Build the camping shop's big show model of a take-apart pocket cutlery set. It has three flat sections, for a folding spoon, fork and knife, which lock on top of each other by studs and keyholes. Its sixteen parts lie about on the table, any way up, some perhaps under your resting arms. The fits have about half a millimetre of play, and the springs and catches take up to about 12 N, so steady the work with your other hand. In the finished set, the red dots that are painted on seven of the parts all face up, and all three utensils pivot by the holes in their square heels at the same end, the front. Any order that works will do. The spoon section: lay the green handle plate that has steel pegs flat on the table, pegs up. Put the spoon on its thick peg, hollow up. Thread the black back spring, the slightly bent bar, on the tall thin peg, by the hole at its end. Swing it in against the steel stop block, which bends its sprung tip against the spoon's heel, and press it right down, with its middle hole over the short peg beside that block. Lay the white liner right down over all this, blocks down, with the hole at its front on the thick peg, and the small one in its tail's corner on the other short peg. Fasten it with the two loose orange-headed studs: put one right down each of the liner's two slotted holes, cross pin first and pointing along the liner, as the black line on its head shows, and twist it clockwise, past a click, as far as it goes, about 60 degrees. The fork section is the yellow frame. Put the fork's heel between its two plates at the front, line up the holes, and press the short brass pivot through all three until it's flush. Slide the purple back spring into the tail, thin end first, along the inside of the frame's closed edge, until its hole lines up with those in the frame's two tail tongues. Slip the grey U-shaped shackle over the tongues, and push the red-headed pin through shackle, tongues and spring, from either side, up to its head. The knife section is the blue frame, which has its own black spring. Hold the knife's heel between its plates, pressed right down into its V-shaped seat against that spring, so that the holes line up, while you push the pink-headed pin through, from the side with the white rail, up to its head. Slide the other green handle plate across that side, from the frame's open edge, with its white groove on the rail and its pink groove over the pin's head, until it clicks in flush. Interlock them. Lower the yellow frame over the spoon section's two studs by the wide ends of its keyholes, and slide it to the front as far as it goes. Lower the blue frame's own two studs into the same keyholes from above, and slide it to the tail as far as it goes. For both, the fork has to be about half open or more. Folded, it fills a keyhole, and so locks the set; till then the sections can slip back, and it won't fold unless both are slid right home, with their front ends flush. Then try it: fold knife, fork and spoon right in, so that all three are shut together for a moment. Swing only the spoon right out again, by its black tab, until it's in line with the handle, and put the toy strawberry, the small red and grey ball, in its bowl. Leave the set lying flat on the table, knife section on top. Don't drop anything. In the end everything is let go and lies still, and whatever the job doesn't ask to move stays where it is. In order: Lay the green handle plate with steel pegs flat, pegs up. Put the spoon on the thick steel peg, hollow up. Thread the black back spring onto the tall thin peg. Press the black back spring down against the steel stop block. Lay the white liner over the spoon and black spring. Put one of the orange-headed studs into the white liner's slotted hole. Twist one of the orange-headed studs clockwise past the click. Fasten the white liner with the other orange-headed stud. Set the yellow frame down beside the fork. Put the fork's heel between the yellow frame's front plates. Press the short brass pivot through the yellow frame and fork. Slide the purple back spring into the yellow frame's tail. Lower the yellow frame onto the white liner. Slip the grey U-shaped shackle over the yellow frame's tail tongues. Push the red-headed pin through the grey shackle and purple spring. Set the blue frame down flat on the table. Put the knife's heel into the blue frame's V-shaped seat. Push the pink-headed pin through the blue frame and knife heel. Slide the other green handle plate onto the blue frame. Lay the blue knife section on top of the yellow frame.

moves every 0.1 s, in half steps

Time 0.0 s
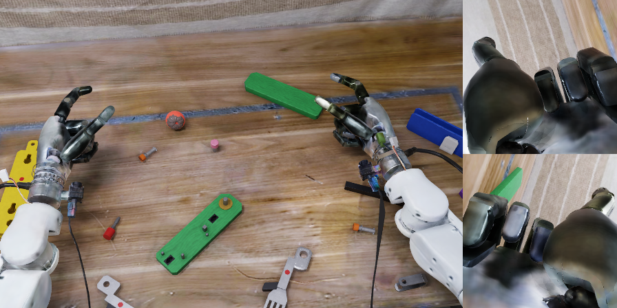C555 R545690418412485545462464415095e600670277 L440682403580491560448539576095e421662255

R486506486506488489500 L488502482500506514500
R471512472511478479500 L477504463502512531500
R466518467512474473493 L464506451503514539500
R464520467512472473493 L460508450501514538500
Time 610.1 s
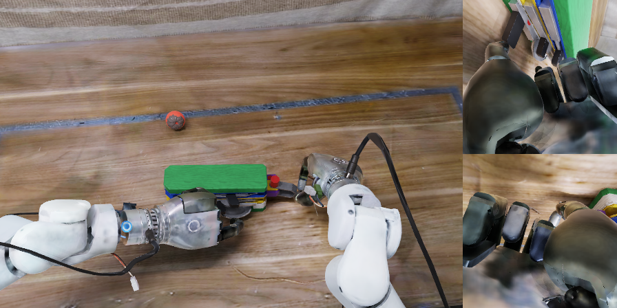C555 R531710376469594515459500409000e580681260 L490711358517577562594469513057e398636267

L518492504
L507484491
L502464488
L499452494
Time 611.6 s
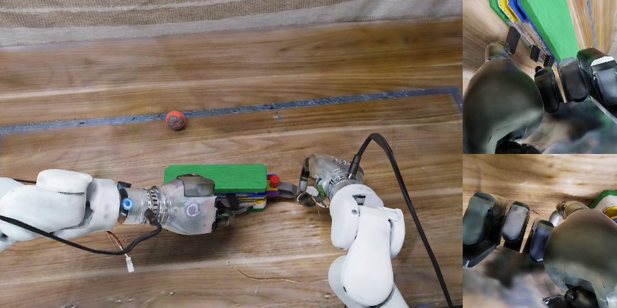C555 R532711375468594514459499409000e581681260 L485704359504580559598485514057e396629270

R512440504 L459512517496502534500
R485428510502490498500 L478506515499500520500
R460436509503478496500 L497498508
R457450506503474496500
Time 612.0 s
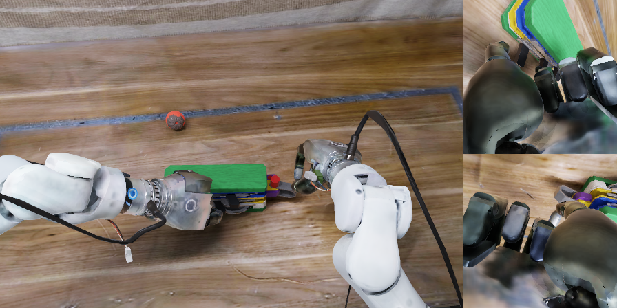C555 R529700375468594511466499406000e582680266 L480705362492581558599500514057e397628275

R451456504503472496500
R447458505503470494500
R459464507503478496500e518482549
R457470506503476496500e519480551
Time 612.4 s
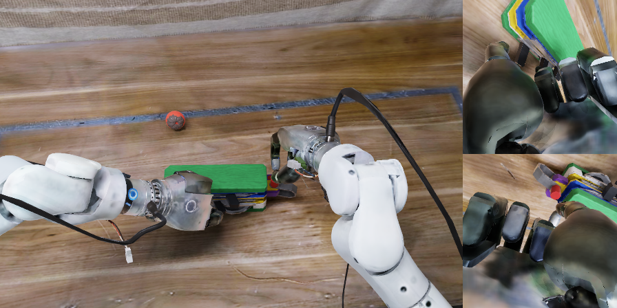C555 R517692375468595504486500401000e585677276 L480705362492581558599500514057e397628275

R443474503501468494500
R457480504503476494500
R461486507503478496500
R445492503501470496500e513472552
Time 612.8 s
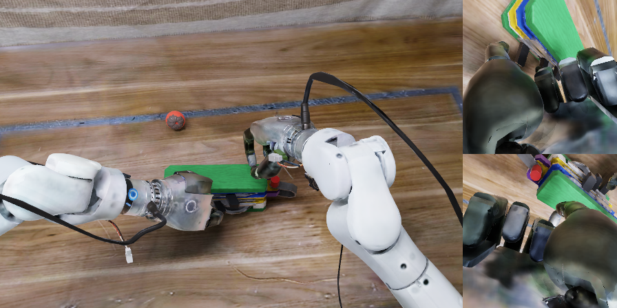C555 R506689375470595498506500400000e585674283 L480705362492581558599500514057e397628275

R463490507503478496500e518472549
R466498510503480494500
R455508504501476494500
R459508505501478494500
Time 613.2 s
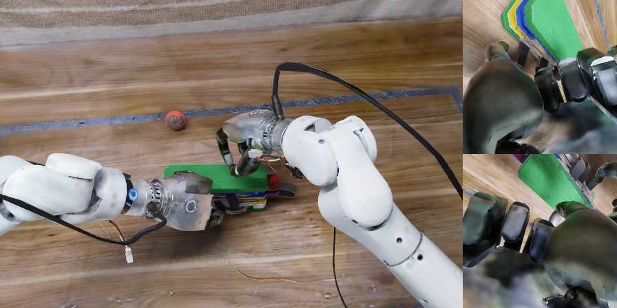C555 R498689375473596495521500402000e587670291 L480705362492581558599500514057e397628275

R477516507501486496500e511482526
R487524506500492498500e518484515
R495528505500496498500
R496524501500496498500
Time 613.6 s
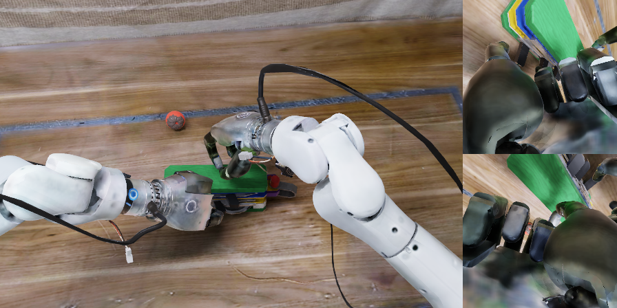C555 R493693375474596493529500404000e588668294 L480705362492581558599500514057e397628275

R500520502
R502516502
R504514503e514492504
R504512503e516492504
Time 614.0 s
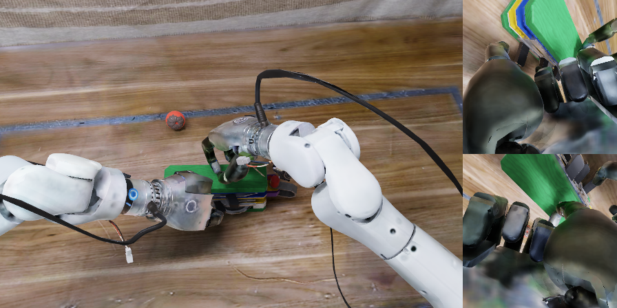C555 R493696375475596492530500405000e588668294 L480705362492581558599500514057e397628275

R505510505
R504510503
R508510501
R508508499
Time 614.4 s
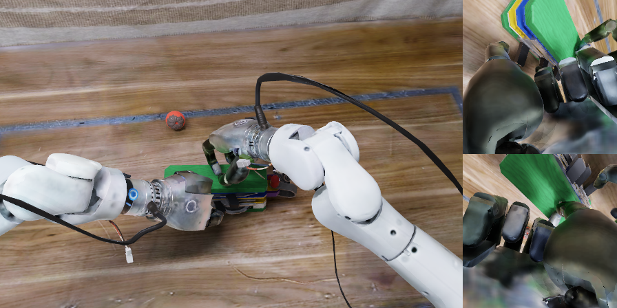C555 R493697375475596492530500405000e589667294 L480705362492581558599500514057e397628275

R506504501
R506504501
R506504501
R506502501
R506502501
R506502501
R506502501
R506502503
R504502503
R504502503
R504502503
R504502503
R504502503 L500524500
R504502503 L500548500500502500500
R504502503 L495554489
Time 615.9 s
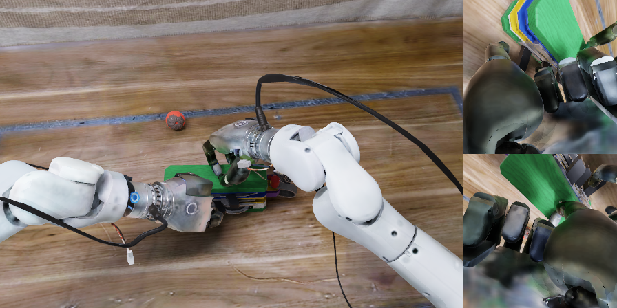C555 R493697375475597493530500405000e590667294 L480709363493580559599500513057e398629275

R504502503 L488546484
R504502501 L473524478
L458514468
L444508464
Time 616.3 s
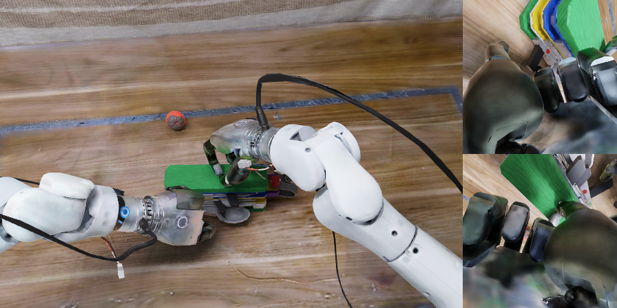C555 R493697375475597493530500405000e590667294 L475713358493581559599499512057e396629271

L440506468
L434504479
L433502487
L434502499
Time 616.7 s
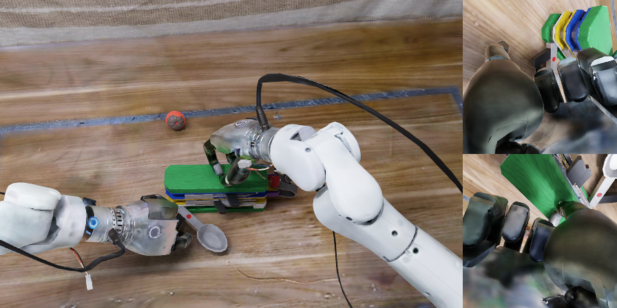C555 R493697375475597493530500405000e590667294 L465713355494581559599499512057e391625265

L432504509
L435504520
L436500530
L442498539
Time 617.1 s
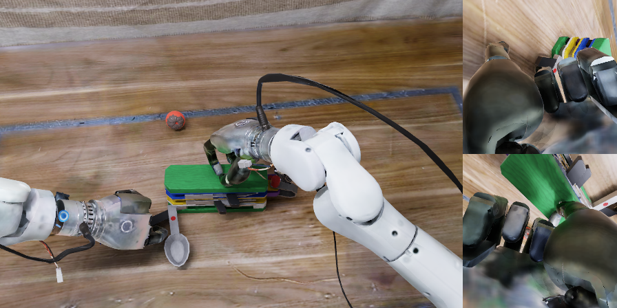C555 R493697375475597493530500405000e590667294 L453714358493581558599499512057e391623265

L450500544
L463500550
L467500554
L474498557
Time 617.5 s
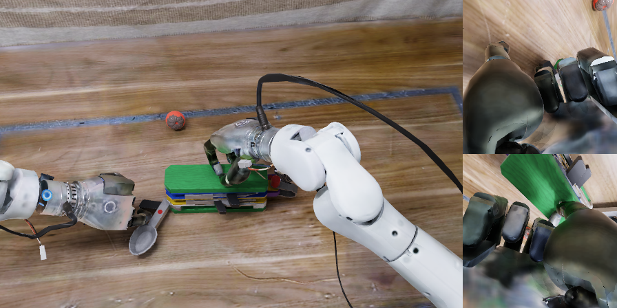C555 R493697375475597493530500405000e590667294 L446714368493581558599500512057e393623271

L480498560
L486498561
L490498561
L500498561
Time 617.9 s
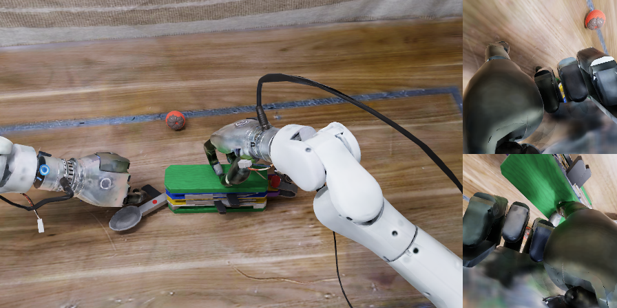C555 R493697375475597493530500405000e590667294 L443714379493581558599500513057e398624280

L511498558
L520498547
L523498537
L521500521
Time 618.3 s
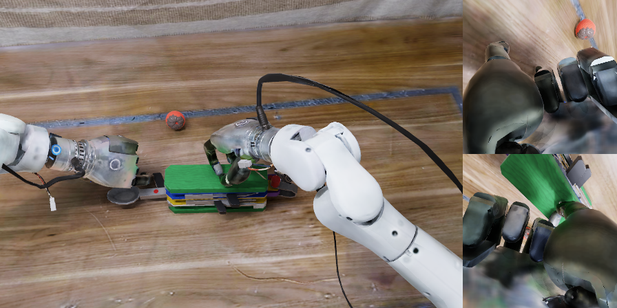C555 R493697375475597493530500405000e590667294 L446714388493581559599500513057e404625287

L519500509
L498498500
L484494496
L484468496
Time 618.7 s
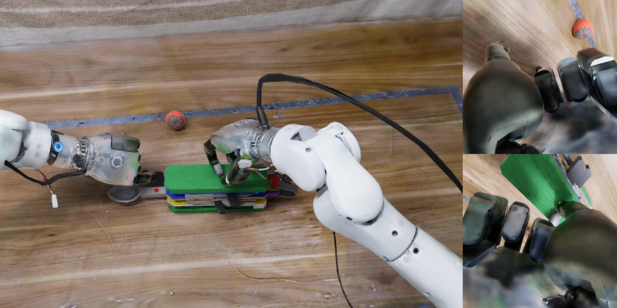C555 R493697375475597493530500405000e590667294 L446713388493581558599500512057e405624288

L488444500
L495454505
L497476506
L496498497
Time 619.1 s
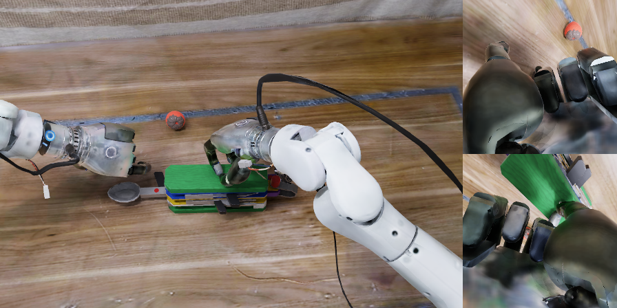C555 R493697375475597493530500405000e590667294 L445706388493581559599500512057e403622287

hold
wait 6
R498498502
R497494504
R497466504
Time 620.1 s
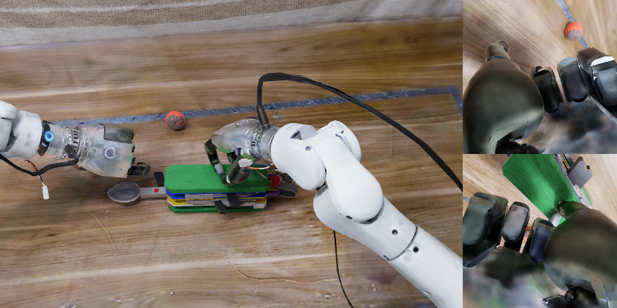C555 R494697375476597492529499404000e590667294 L445707388493581558599500513057e402622287

R496440501
R490442503
R487466504505498505500e504488515
R488488498e505492509
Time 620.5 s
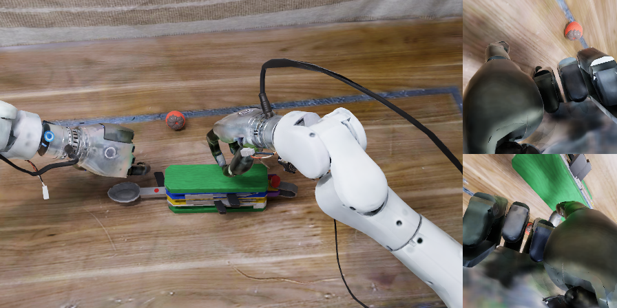C555 R495691376476597492528499404000e590665297 L445707388493581558599500513057e402622287

R488490498
R486488496
R488488496
R488488496
R488490498
R488490498
R488490498
R488490498
R488490498
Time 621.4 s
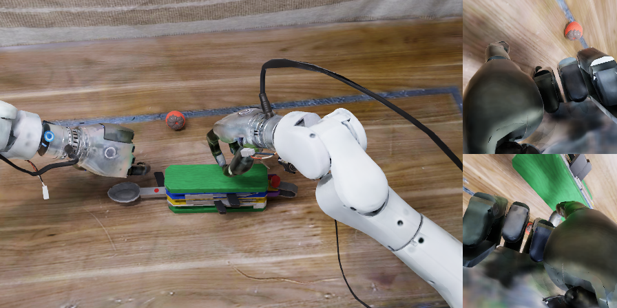C555 R495691376476597493529500404000e591665297 L445707388493581558599500513057e402622287

R488490498
R490492497
R492494497
R494496497
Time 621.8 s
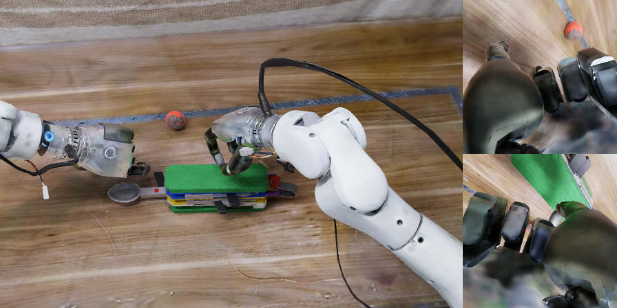C555 R494690376475597493529500404000e591664297 L445707388493581558599500513057e402622287

R496498497
R496498499
R496498499
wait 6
R529498506502498498500 L517498526502490502500
R559496512507496495500 L532496551506480503500
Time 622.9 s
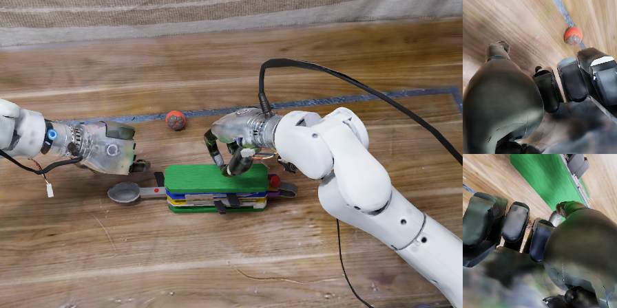C555 R496690376476597493532501405000e593664297 L446707391488580558598501518057e404622288

R578496520509500495500 L548492561508478501500
R574492518509498495500 L549494559506478501500
R577494514509498495500e563470480 L549496559506476501500
R576492518509500495500e561468480 L547494559508476501500
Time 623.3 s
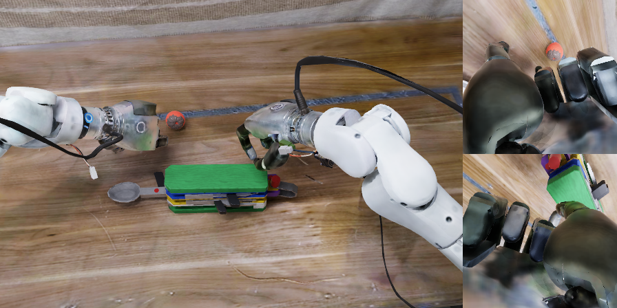C555 R511689379479598498533506406000e604659293 L453705403476577559594502535057e410626293

R575494516509498495500 L549494559508476501500
R573494516509496495500 L550496561506476501500
R576494518509498495500 L551494559506478501500
R578494518509500495500 L551494559508478501500
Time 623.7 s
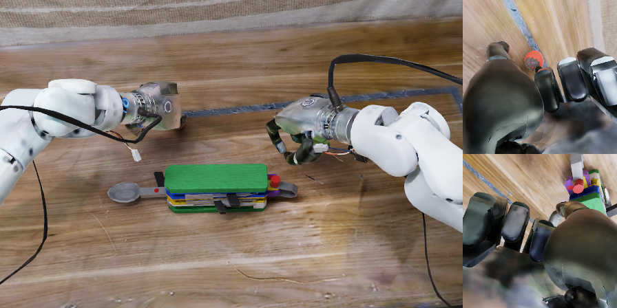C555 R524688381482598503536510407000e614654288 L461705415465573558586502551057e420630298

R581496517507500495500 L550492563508476501500
R579496516507500495500 L551494559506476501500
R578496518509500495500 L536496535504488501500
R580496519509498493500 L520492515
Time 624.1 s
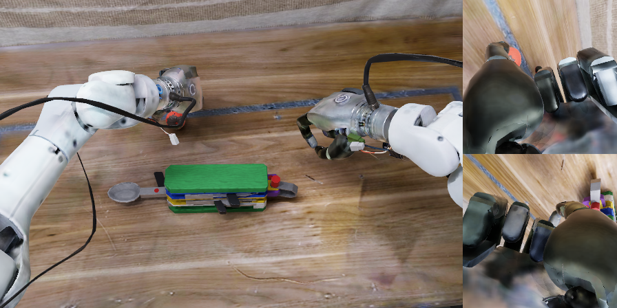C555 R538688384485598508538514409000e622648282 L468704423457571556580500561057e429631302

R579496516507498493500 L501496506
R578494518509500495500 L499496504
R579496516509500495500 L499496504
R575498516507500495500 L501496504
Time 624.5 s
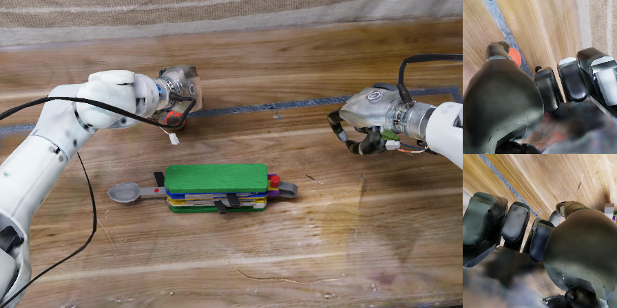C555 R552687387488598514540518410000e627642277 L468704423457571556579501561057e430631302

R549496511 L501496504
R541498509504500497500 L501496504
R537498507 L502496502
R541498509503500496500 L502496502
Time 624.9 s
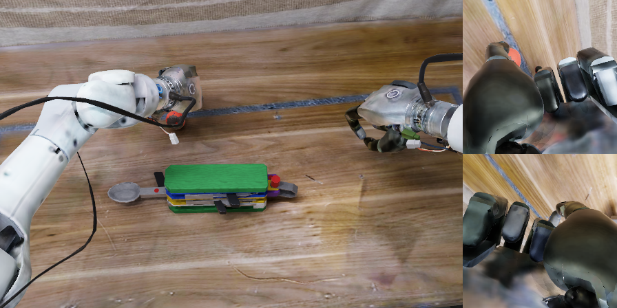C555 R559687388489598516541519411000e629640274 L468704424457571556579500561057e430631302

R533496508503500496500 L502496502
R527496506
R524498505502500498500
R522498505
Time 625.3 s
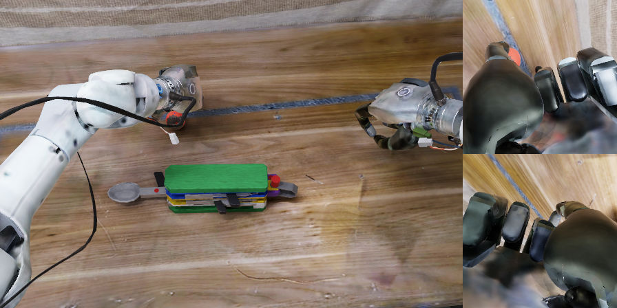C555 R563687389490598517542520411000e630638274 L468704424457571556579500561057e430631302

R522498505502500498500
R520498505
R518498504503500496500
R514498504
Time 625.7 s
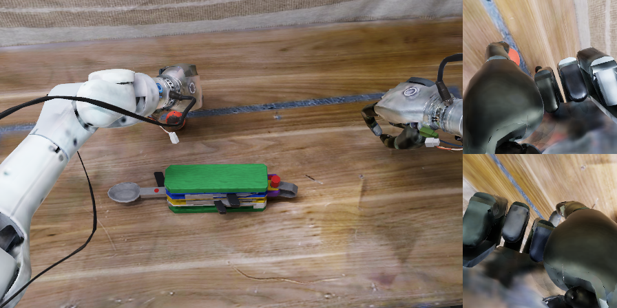C555 R566686390491598518543520412000e630638273 L468704424457571556579500561057e430631302

R508498503
R506498503
R504498501
R504498501
R504498501
R504498503
R504498503
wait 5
L500520500
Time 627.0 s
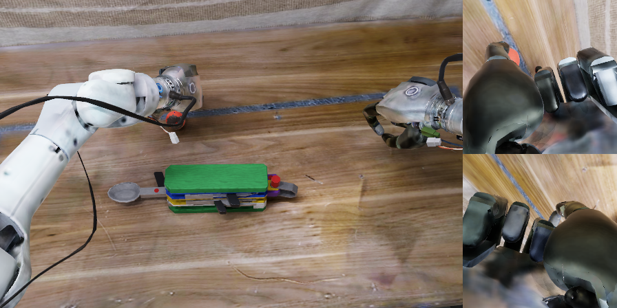C555 R567686390491598518543520412000e630637273 L468704424457571556580500561057e430631303

L500538500
L499554496
L499558492
L499540492
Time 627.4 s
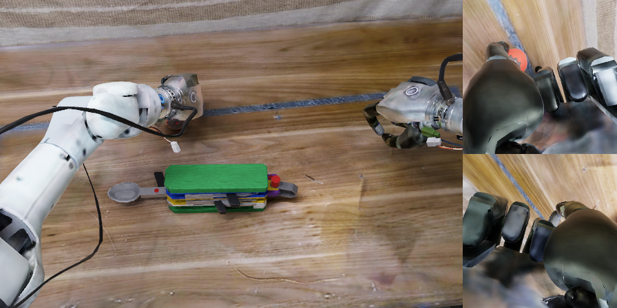C555 R567686390491598518543520412000e630637273 L468711425457570557580500560057e433632303

L499528494
L498522498
L499518496498498498460
L499510496498498498460
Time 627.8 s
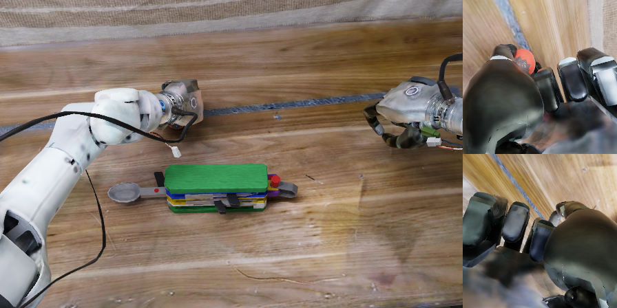C555 R567686390491598518543520412000e630637273 L468714424457571556579500561035e435633303

L501506496500498500469
L499506496500500500469
L499506496498500500469
L496478497
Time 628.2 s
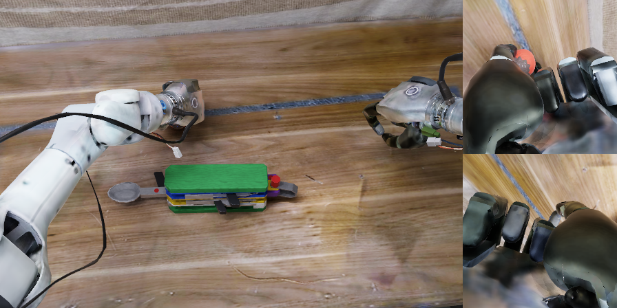C555 R567686390491598518543520412000e630637273 L468714424457571556579500561035e434633303

L494450497
L496454503
L495474507
L494498499
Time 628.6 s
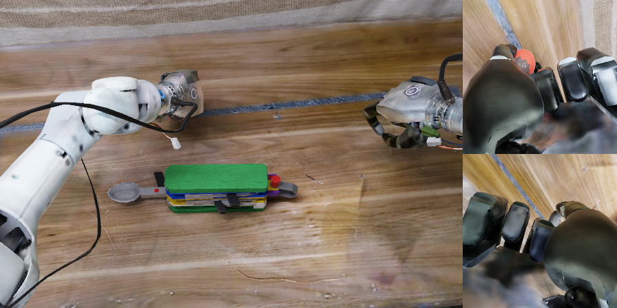C555 R567686390491598518543520412000e630637273 L468708424457571556580500561035e432632303

L496502497
L496502497
L496502497
L496502497
L496502497
L496502497
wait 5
L487496474
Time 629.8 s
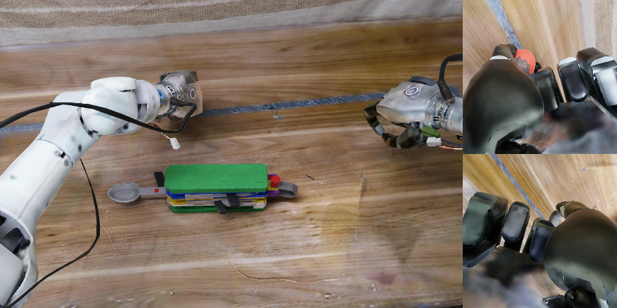C555 R567686390491598518543520412000e630637273 L468708423457571556579500561035e430632301

L475490446
L466492437
L462494434
L464490433
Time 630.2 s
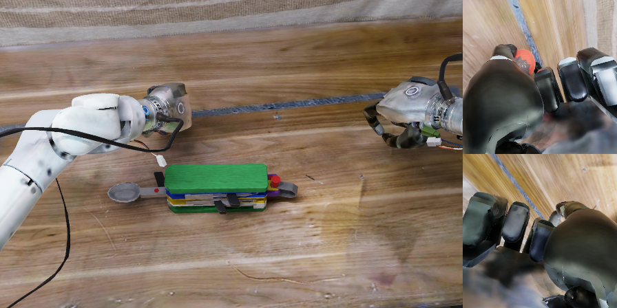C555 R567686390491598518543520412000e630637273 L462705412457571556579500561035e418636292

L466490435
L466490435
L464490433
L464492435
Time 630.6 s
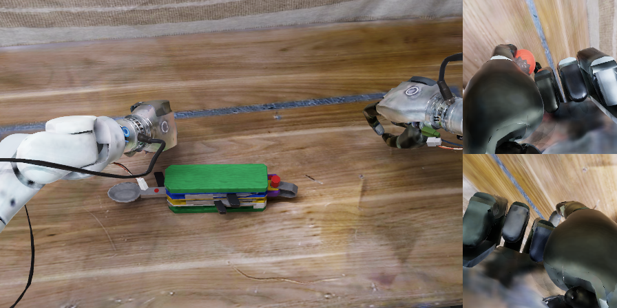C555 R567686390491598518543520412000e630637273 L456703399457571556579500561035e407637281

L464492435
L464490433
L464490435
L465494441
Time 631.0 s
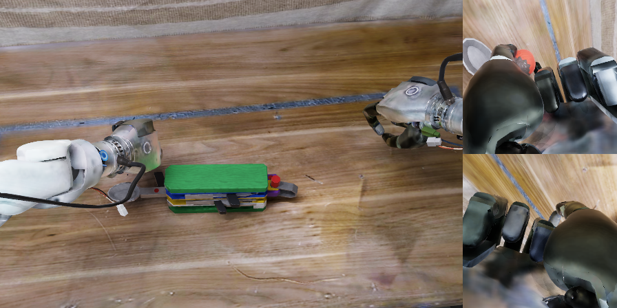C555 R567686390491598518543520412000e630637273 L451701388458571556579500561035e400636271

L471498448
L475502456
L483502463
L491512479
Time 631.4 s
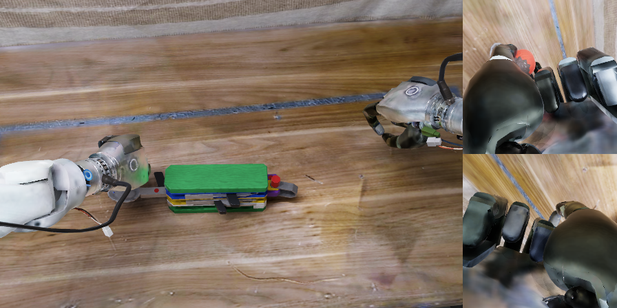C555 R567686390491598518543520412000e630637273 L446701379457571556579500561035e395633262

L497518492
L498520498
L500520498
L502520498
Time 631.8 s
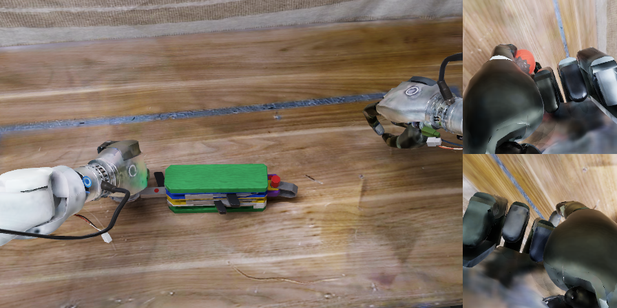C555 R567686390491598518543520412000e630637273 L446704378457571556579500561035e394633261

L503520496
L501520496
L502514498
L502508500
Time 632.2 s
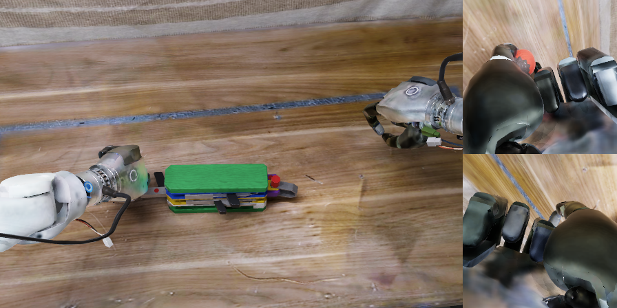C555 R567686390491598518543520412000e630637273 L446706378457571556579500561035e395634261

L502504500
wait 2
L502508502
L502514502
L502518500500502498490
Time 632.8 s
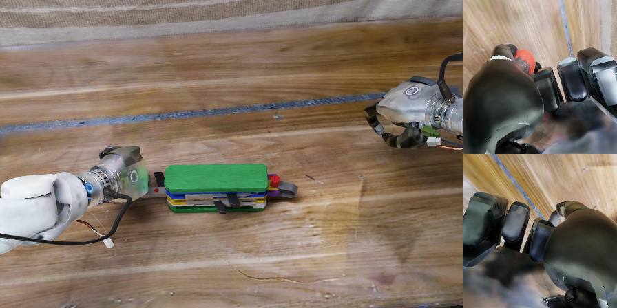C555 R567686390491598518543520412000e630637273 L446708378457571556579500561035e395635261

L502518500
L500514500500500500520
L502506500500500500520
L502504498500500500517
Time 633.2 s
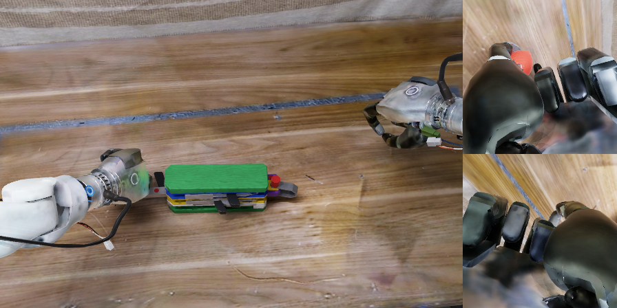C555 R567686390491598518543520412000e630637273 L446709378458571556580499560047e396635261

L500504498
hold
hold
hold
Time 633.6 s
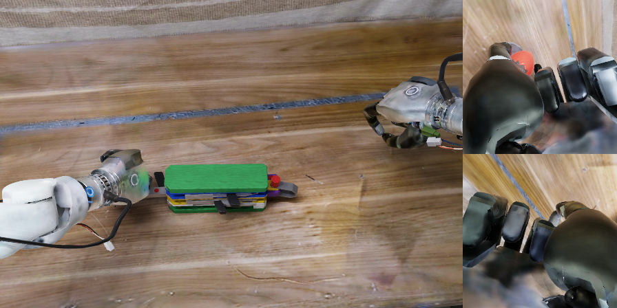C555 R567686390491598518543520412000e630637273 L446710378458571556580499561049e395635261

L510468489
L517436478
L512444487
L500474500
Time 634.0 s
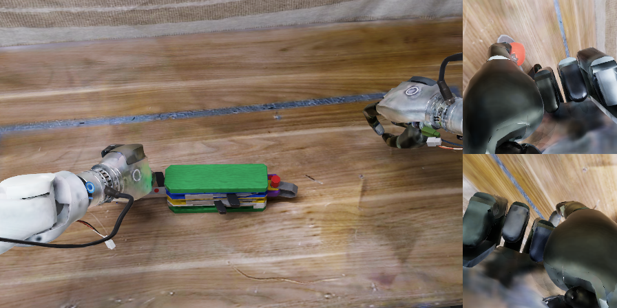C555 R567686390491598518543520412000e630637273 L448702375458571556580499560049e393632259

hold
hold
hold
R500500500500500500540 L493480479499494492509
R500500500500500500540 L483460457496488485509
